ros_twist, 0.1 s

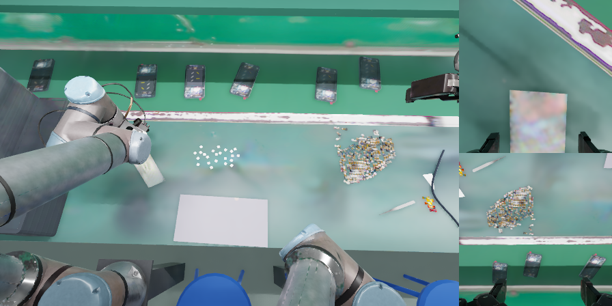R 374 -367 425, 48 -1 -88, 1 100 0, 87. L 452 349 21, 0 -1 -100, 60 -80 0, 88. Camera 104 -7 765, 40 1 -92, 2 -100 0

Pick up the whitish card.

right_twist: {linear: {x: 0.000, y: 0.000, z: 0.000}, angular: {x: 0.00, y: 0.00, z: 0.00}}
right_gripper: {position: 0.087}
left_twist: {linear: {x: -0.002, y: 0.004, z: -0.007}, angular: {x: 0.00, y: 0.00, z: -0.03}}
left_gripper: {position: 0.082}
